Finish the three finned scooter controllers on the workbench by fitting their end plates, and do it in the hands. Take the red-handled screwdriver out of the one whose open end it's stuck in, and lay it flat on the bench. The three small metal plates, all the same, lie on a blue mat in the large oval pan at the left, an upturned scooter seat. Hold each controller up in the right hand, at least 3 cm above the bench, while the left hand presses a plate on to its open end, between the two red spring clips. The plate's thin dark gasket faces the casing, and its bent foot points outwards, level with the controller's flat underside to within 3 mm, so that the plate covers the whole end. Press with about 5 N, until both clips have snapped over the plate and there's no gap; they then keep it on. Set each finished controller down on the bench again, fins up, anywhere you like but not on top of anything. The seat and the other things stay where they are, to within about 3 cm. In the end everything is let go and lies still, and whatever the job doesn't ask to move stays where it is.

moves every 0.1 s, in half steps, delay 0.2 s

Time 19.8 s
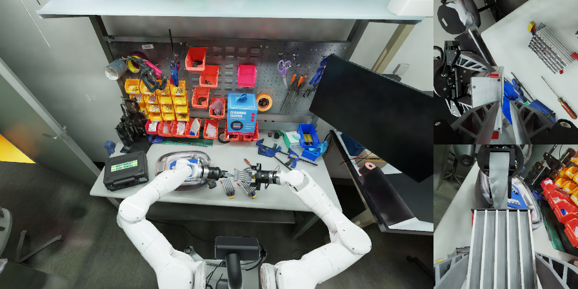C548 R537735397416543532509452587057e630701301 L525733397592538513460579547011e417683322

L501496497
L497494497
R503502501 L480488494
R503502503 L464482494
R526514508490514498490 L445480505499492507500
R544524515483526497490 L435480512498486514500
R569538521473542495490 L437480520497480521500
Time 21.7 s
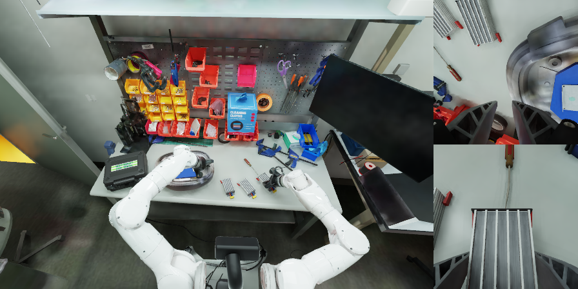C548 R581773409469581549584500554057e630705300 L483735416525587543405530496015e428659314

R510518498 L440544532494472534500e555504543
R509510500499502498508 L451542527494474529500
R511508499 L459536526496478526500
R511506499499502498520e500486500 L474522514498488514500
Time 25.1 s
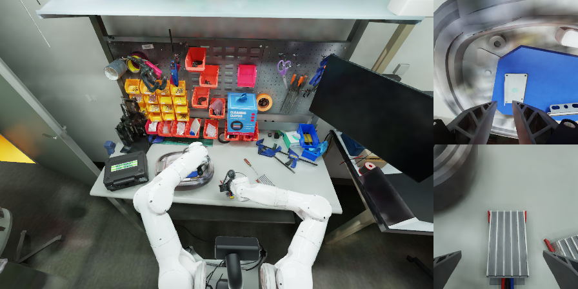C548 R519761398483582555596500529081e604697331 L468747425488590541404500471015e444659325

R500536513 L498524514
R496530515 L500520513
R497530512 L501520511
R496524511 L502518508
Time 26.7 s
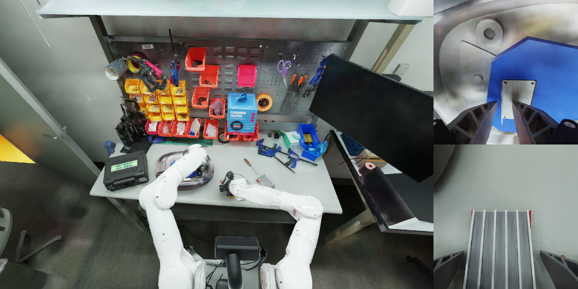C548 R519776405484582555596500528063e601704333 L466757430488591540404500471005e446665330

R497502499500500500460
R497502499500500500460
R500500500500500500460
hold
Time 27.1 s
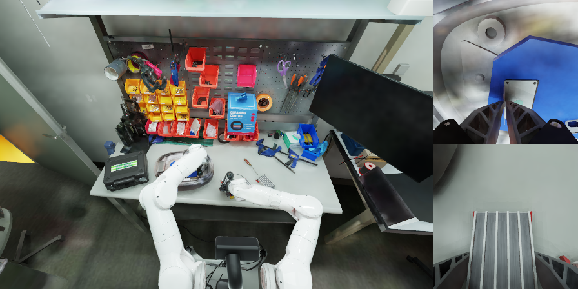C548 R518776405484582555596500528057e600704333 L466757431488591541404500471002e446664330

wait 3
R500486500 L501480497
R500472500 L503460492
R501454502504496500490 L512442488499490489499
R503446503507492501490 L518440483498482481499
R510446502513482500490 L524444480495470469499
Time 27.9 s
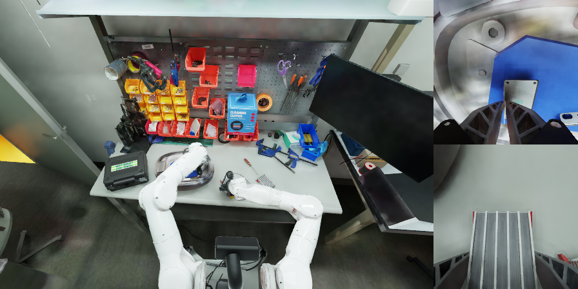C548 R518772404484582555596499529057e602703332 L468752428489592539405502468002e445662329

R513446500522472499490 L533452476492460459499
R521448497526464499490 L537458474489454457499
R522450496529460500490 L538460472487452458499
R527454496530462499490e568516433 L538462472485452458499e471510494
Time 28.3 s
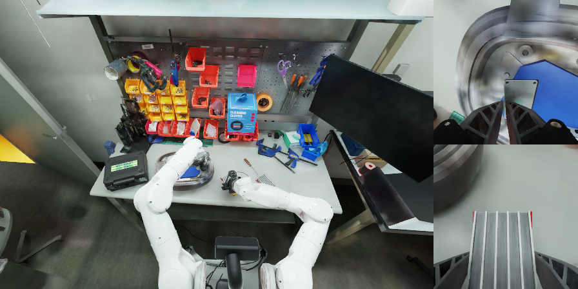C548 R520762404472574561588494548057e610701325 L475742423504595531421522443002e442661326

R526456495529462500490e561516432 L538464472481454458499e469514495
R523458494529460500490 L541470470479454459499
R527456496530460497490 L539472471475452461499
R528462494528460498490 L539474469472454462499
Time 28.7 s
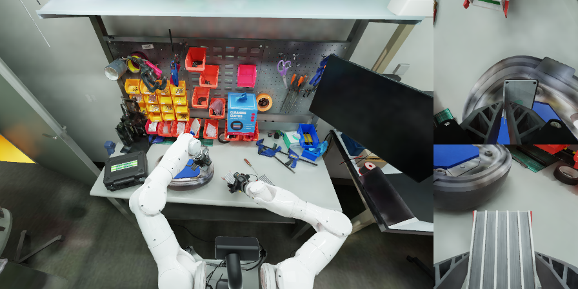C548 R524753403453560564570481569057e623703313 L483736416523594523455531416002e437662325

R527462496529462500490 L538476472473454464499
R532466498528462498490 L538480472469454466499
R532466498530462497490 L539482469465456468499
R533466500530462497490 L539486469463458468499
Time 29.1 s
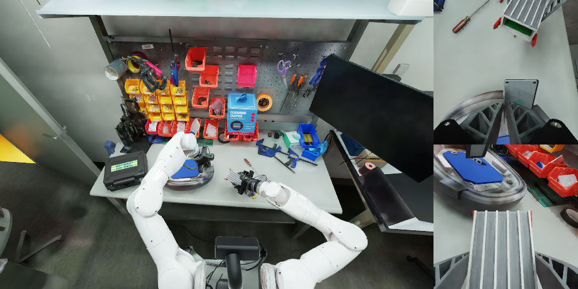C548 R528745400433548557545465582057e630703302 L492731409542590514495517402002e434664324

R530468499528462498490 L537486470461458467499e474524501
R532470503528462498490 L537490470458458471499
R532472503528464498490 L539492469458460471499
R528478503525468497490e493514514 L540494468454464473499
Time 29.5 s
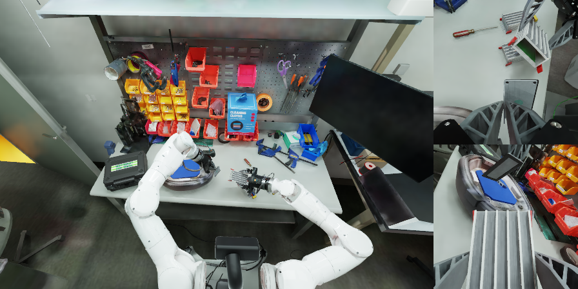C548 R532738399418537543519447582057e631704298 L500728402559581504527485405002e430668324

R521478502522472499490e491514519 L536498468453464473499
R511482506513486500490 L538500474454468477499
R506490508 L537502474455472479499
R498494501 L542510485469480486499
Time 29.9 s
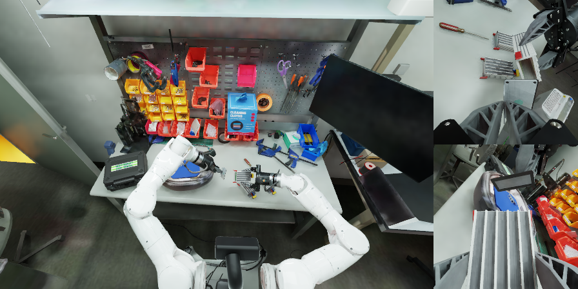C548 R537735399411533532504435576057e630705300 L510727395575566495544444430001e427673325

R498494501 L540516495481488491499e519490509
R498494501 L540516501491496495499e532480512
R498494501 L529522511
R498496501 L513512509
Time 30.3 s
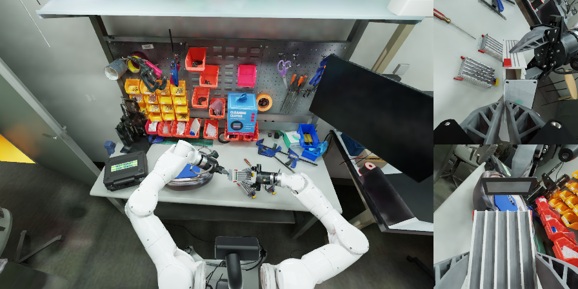C548 R537735399411533532504435576057e630705301 L518729394580560493545433441001e428674327

L503504503
hold
hold
hold
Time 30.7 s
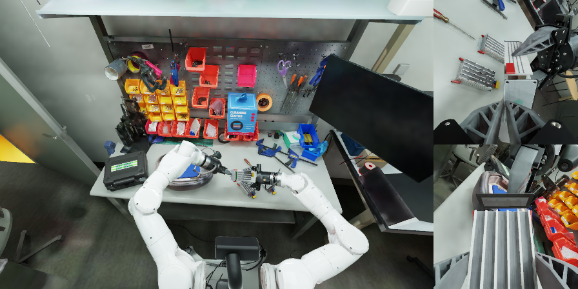C548 R537735399411532532504435576057e630705301 L520730395579560493545434441001e431673328

hold
L500502500
L504504500
L509508500497500499499
L513510499e521482503
L511508499e521480502
L504506500
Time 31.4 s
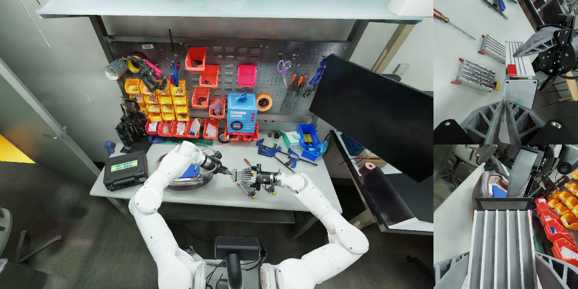C548 R537735399411532532504435576057e630705301 L522731395580559493545432441001e432672329

L505504502
L508504503
L508506503
L507504501
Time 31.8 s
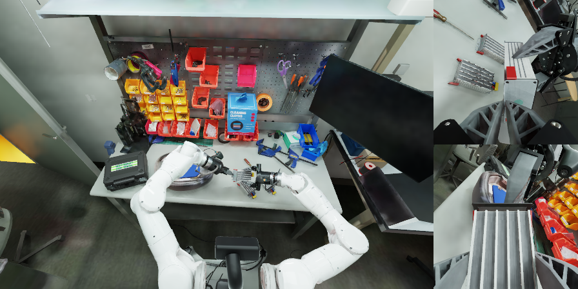C548 R537735399411533532503435576057e630705301 L523732395580560493545433442001e435671329

L505502502
L504502500
L504502500
L507502501
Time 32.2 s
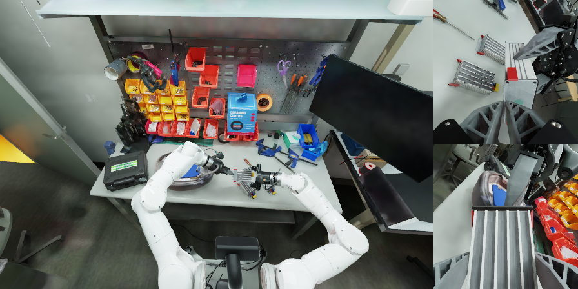C548 R537735399411533532504435576057e630705301 L524732396580560493545433441002e435671330

L507504501
L505502502
L504502500
L504502498
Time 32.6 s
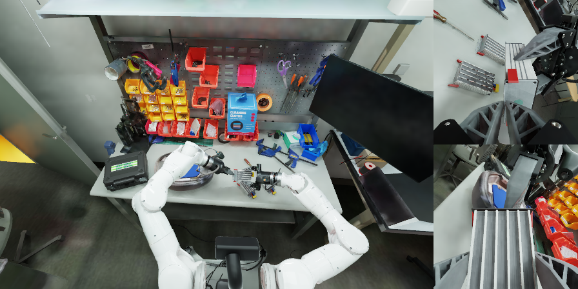C548 R537735399411533533504435576057e630705301 L524732396580560493545433442002e436671330

hold
hold
hold
L502500499
L500500500
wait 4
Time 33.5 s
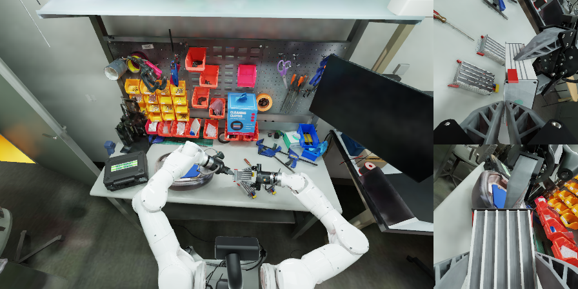C548 R537735399411533533504435576057e630705301 L524732396580560493545433442002e436671330

hold
hold
hold
L500500500500500500514
L500500500500500500511
L500500500500500500507
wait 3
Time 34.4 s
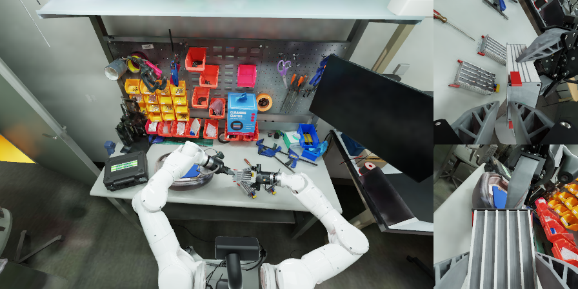C548 R536735399411532532504435576057e630705301 L524733396580560493545433441011e436671330

L499498498
L495496498
L479488498
R503502501498502501490 L462482500501498502500e496476482
R497508503491512500490 L440478508501490506500e491464471
R492514506483524501490 L427480514500484513500
R481524502475536503490 L420486523499474518517
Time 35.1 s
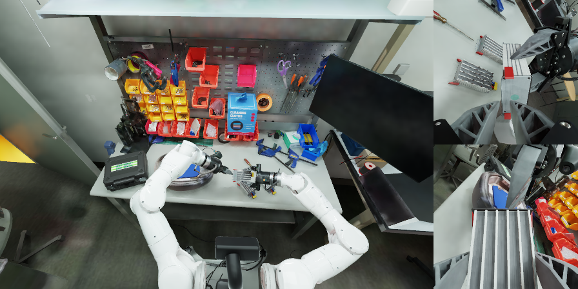C548 R536736400413534536509438578057e630705300 L516728396579562495549434443011e434667326

R475536503466546502490 L422492531501468522517
R469540499463550501490 L422498531499466522540
R466542498463552501490 L420500532499466522540e516450462
R462544498463550501490 L418506531500466524539e528448465
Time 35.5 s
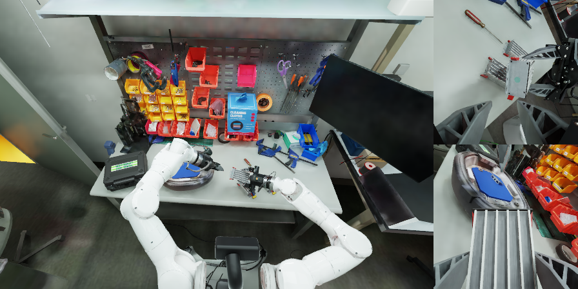C548 R533742402428543554536456583057e630705300 L503727401570571510566440455040e433660320

R462544498463550501490 L414510533501464526520
R462548500463550501490e456532573 L416514532498464525508
R461548501464550503490e442538584 L418514531498466525500
R459548501464552503490 L419518530501466526500
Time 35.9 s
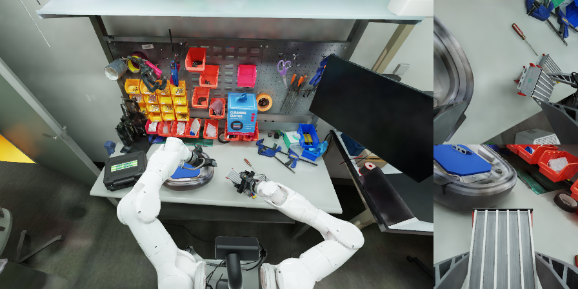C548 R527754403455561565571481568057e623707312 L486728409551582526586454477078e439651314

R465552505463554501490 L418518531501466526500
R469560503463550501490 L419522529498466525500
R471560504468542502490 L418524531500466524500
R483556506478530501490 L417526530502472523500
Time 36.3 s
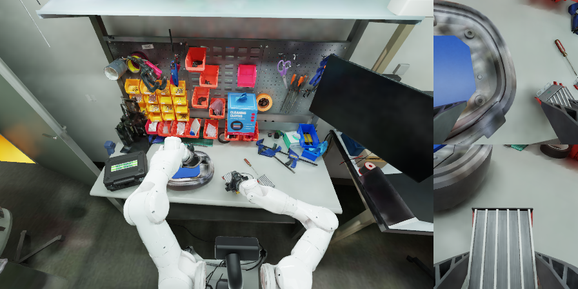C548 R521763404475575561591496542057e611712325 L473732415532588535594467496078e441650313

R492536502491512500490 L465514516497480508500
R498536501493508499490 L473510519499476507500e369658545
R501536502495506498490 L447512529501468513500e427620542
R501540497 L421520534501460517500e475574536
